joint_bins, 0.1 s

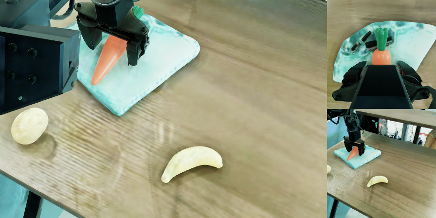R joints 21 36 -10 0 64 16, 386 144 30, 1 -1 -100, 7 -100 1, 55. Camera 29 -153 575, 47 29 -83, 53 -85 0

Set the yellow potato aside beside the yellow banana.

128 125 125 128 134 128 254
